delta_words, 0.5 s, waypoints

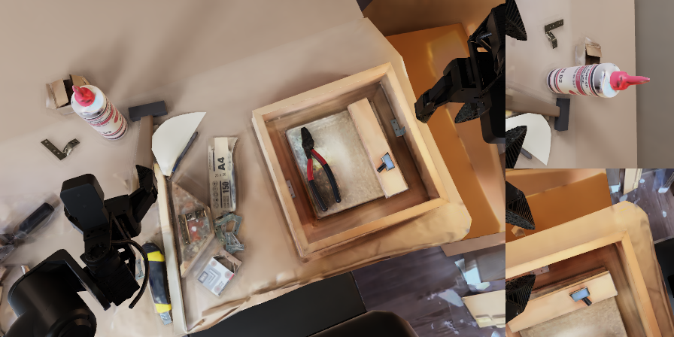R 353 824 273, 0 99 -13, -100 0 -1, 57. L -261 831 177, -24 63 74, 95 0 31, 95. Camera 983, 0 98 21, 100 0 0

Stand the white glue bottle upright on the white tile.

R right 19 up 5 away 7 cw 2 open 1 L left 16 up 21 away 48 tipaway 4 ccw 1 tipleft 1
